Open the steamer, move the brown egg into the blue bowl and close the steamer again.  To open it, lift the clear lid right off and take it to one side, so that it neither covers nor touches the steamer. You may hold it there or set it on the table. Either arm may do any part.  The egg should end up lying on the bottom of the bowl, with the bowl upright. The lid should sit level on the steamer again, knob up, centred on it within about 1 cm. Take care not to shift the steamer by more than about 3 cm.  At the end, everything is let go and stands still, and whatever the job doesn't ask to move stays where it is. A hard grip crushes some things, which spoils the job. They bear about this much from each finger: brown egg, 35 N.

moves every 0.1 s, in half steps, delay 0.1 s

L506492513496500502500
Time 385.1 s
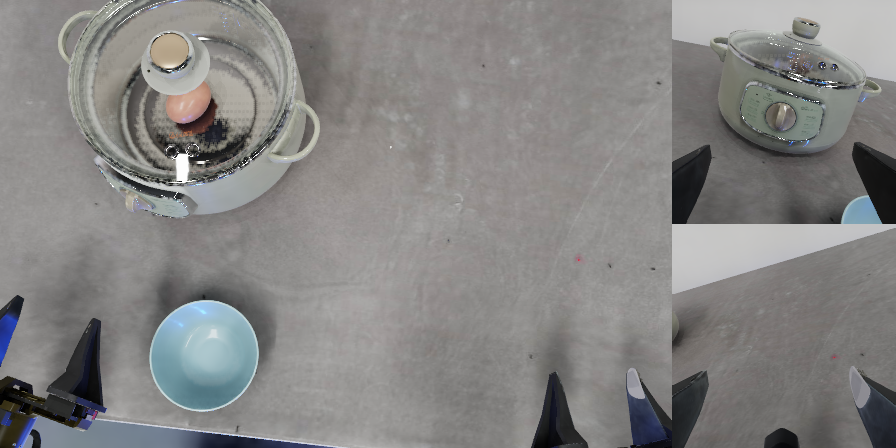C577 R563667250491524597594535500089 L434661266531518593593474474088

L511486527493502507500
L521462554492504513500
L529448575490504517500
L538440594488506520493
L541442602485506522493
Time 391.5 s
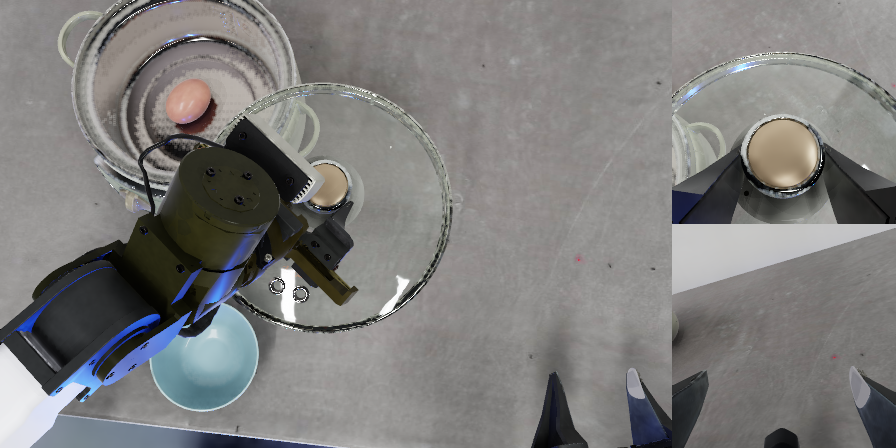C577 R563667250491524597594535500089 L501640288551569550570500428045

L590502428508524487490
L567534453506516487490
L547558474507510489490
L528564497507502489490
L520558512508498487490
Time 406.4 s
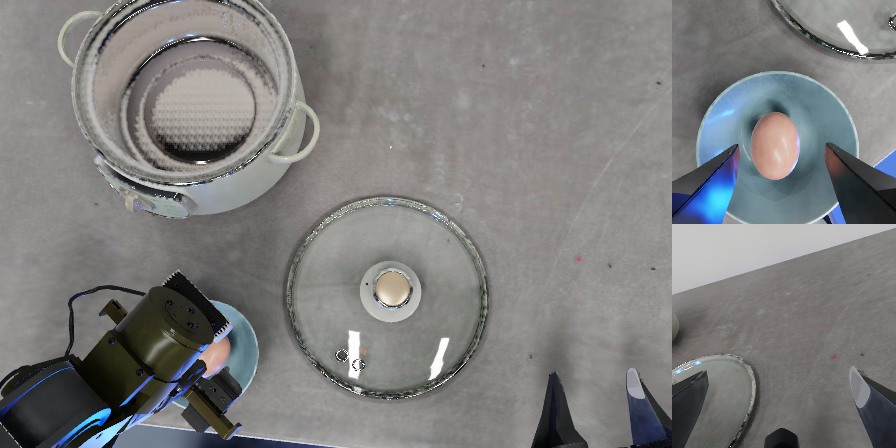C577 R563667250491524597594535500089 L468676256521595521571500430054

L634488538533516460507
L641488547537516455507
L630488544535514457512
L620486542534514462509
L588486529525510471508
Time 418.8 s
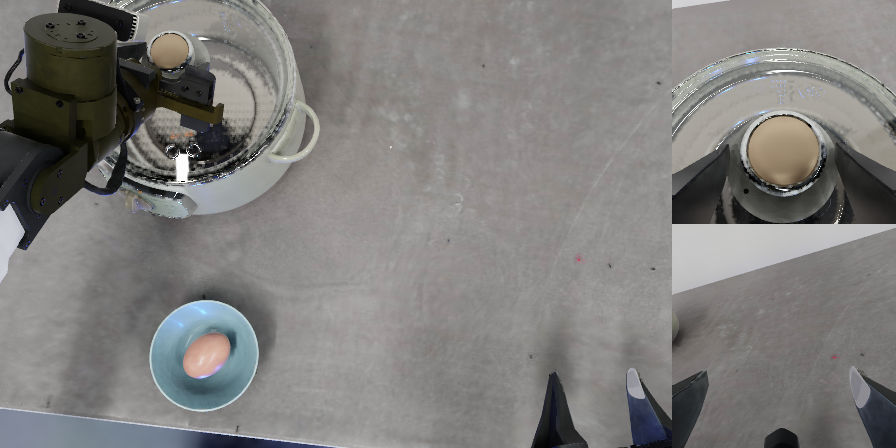C577 R563667250491524597594535500089 L460655329523568570595499469067

L500502496
L500502496
L500502496
L497488490
L494474485
L488444467
L485412460
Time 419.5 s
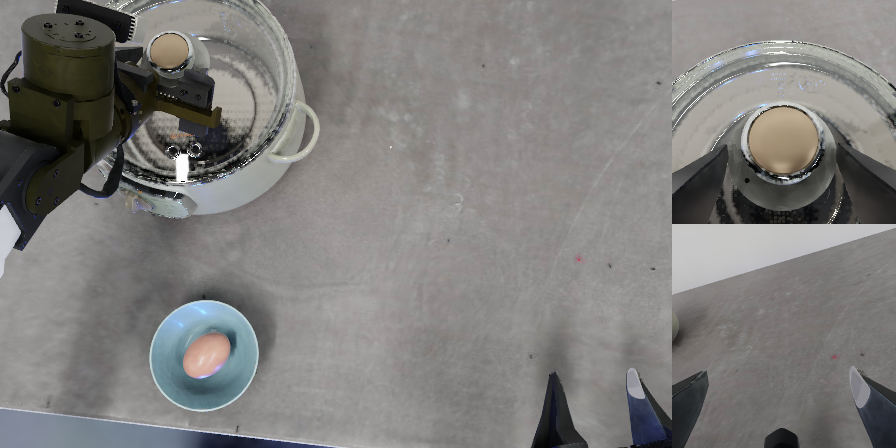C577 R563667250491524597594535500089 L459654326522570567595499469068

L482402450
L481414442
L484440452
L490456467
L496474482
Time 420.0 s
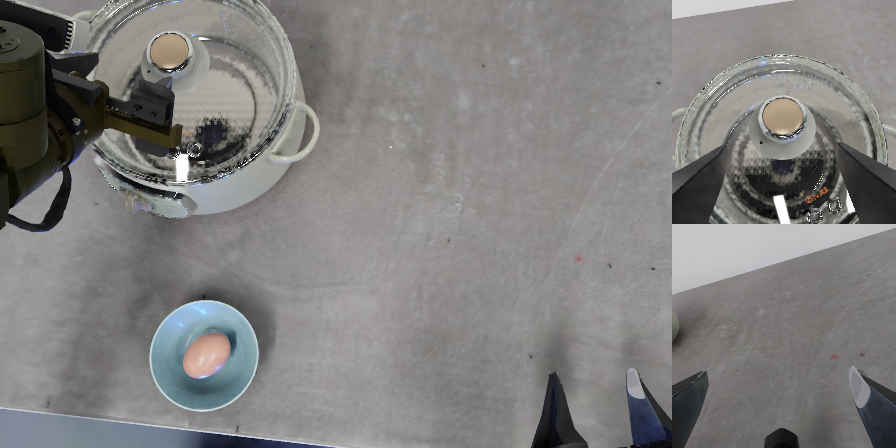C577 R563667250491524597594535500089 L456637316523570568595499469068

L499482492
L500486498
L500484498
L500484498
L500484498
L500484498
L502484498
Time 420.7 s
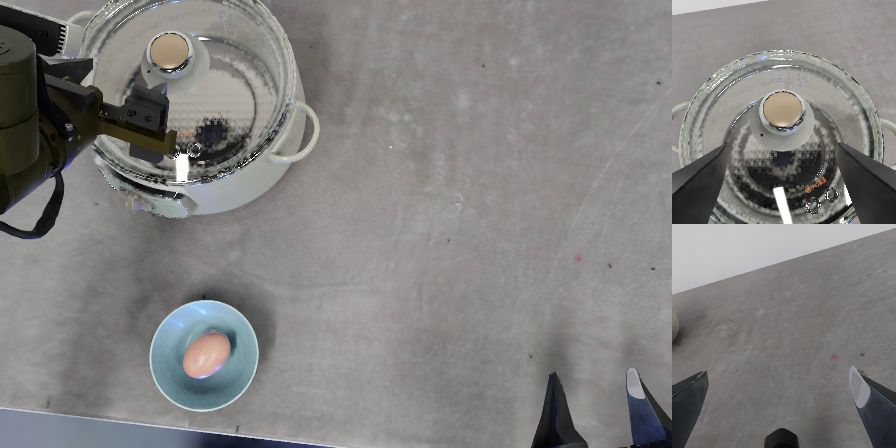C577 R563667250491524597594535500089 L455636314522570568595499469068

L502488500
L500494500
L500494500
L502494500
L500494500
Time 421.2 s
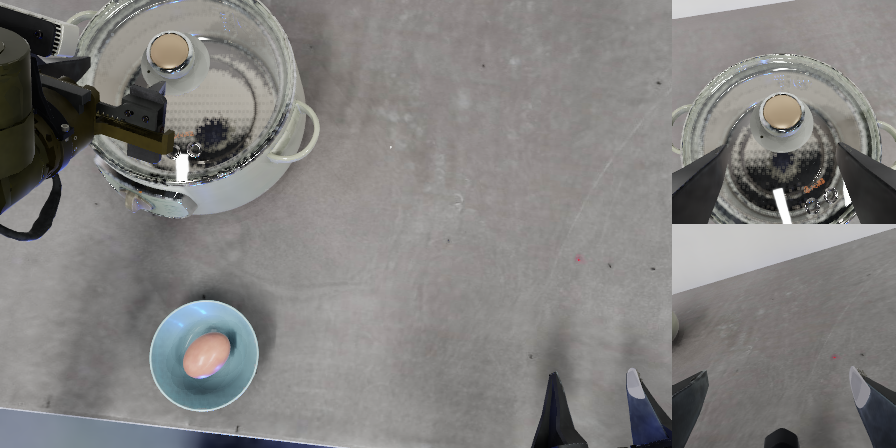C577 R563667250491524597594535500089 L455635314523570568595499469068

L500494500
L502494500
L500494500
L500496500
L500494500
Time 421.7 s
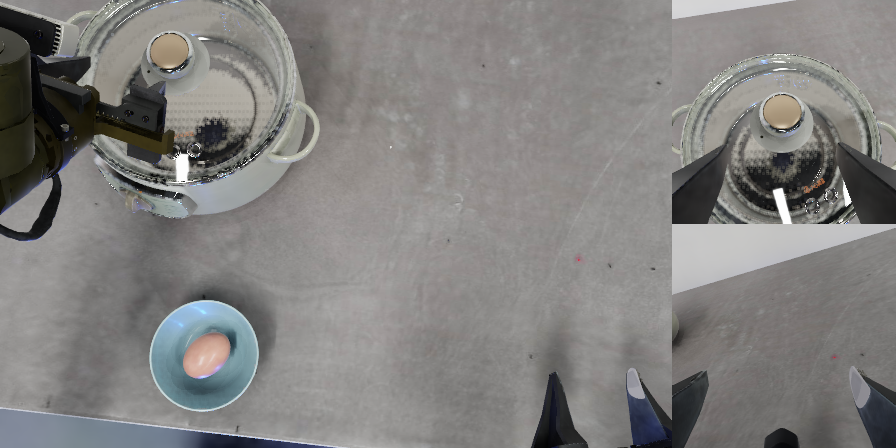C577 R563667250491524597594535500089 L455635314523570568595499469068

L500494500
L502494500
L502494500
L500494500
L500496500
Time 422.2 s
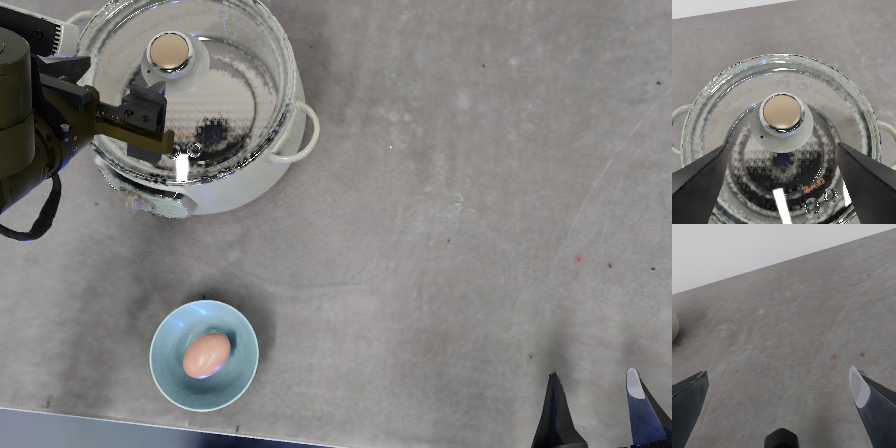C577 R563667250491524597594535500089 L455635314523570568595499469068

L500494500
L500494500
L500496500
L500496500
L502494500
L500494500
done
